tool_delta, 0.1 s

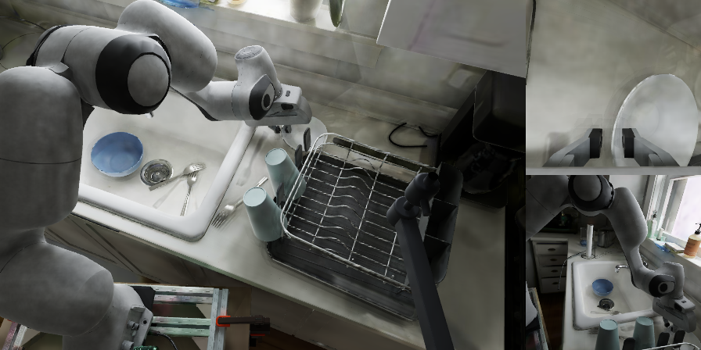R 61 817 650, 33 94 -8, 91 -34 -22, 21. Camera 848, 0 86 51, 100 0 0

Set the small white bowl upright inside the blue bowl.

R500501500500500500493
